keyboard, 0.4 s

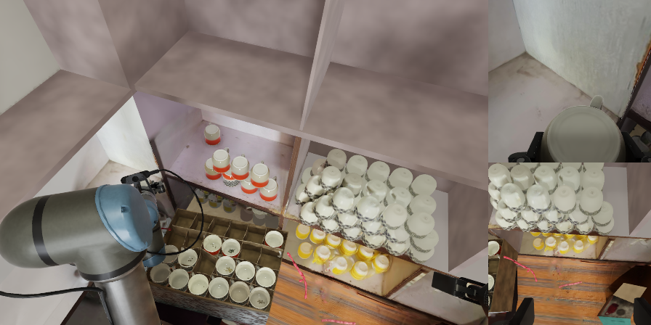R 408 593 173, 12 88 46, 96 2 -30, 88. L -362 921 617, -30 60 74, 93 1 37, 68. Camera 1002, 0 78 62, 100 0 0

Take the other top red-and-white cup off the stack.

L> a15 f4 w11 x24
